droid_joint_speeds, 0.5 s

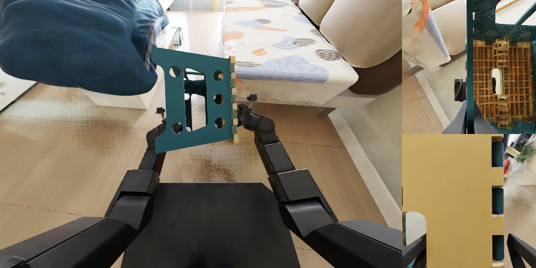R joints -11 11 10 -80 -97 30 57, 546 -64 439, 35 92 18, 49 -2 -87, 80. L joints 12 -5 -3 60 107 -48 -68, 550 92 391, 37 -86 36, -51 13 85, 5. Torso joints 300. Base. Camera 218 24 809, 51 1 -86, 0 -100 -1

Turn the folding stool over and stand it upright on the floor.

[-0.03, -0.02, 0.01, 0.00, 0.03, 0.00, -0.01, 0.60, 0.00, 0.00, 0.00, 0.00, 0.00, 0.00, 0.00, 1.00, 0.000, 0.000, 0.000, 0.000]
